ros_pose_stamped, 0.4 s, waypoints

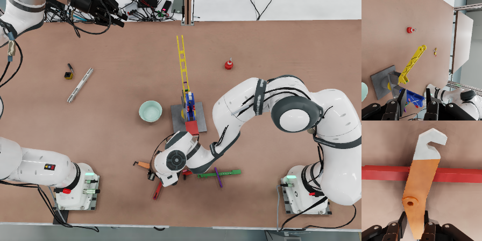R 60 180 18, 9 39 -92, -96 29 3, 31. L 521 251 461, -9 -82 -56, 1 -57 82, 34. Camera -124 9 1060, 38 3 -93, 2 -100 -3
right_pose: {position: {x: 0.0603, y: 0.1802, z: 0.0184}, orientation: {x: -0.582, y: 0.788, z: 0.133, w: 0.154}}
right_gripper: {position: 0.0309}
left_pose: {position: {x: 0.5214, y: 0.2514, z: 0.4614}, orientation: {x: 0.884, y: -0.014, z: -0.041, w: 0.465}}
left_gripper: {position: 0.0338}

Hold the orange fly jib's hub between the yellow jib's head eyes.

right_pose: {position: {x: 0.0586, y: 0.1830, z: 0.0182}, orientation: {x: -0.581, y: 0.787, z: 0.138, w: 0.154}}
right_gripper: {position: 0.0003}
left_pose: {position: {x: 0.5209, y: 0.2512, z: 0.4612}, orientation: {x: 0.883, y: -0.016, z: -0.042, w: 0.467}}
left_gripper: {position: 0.0342}
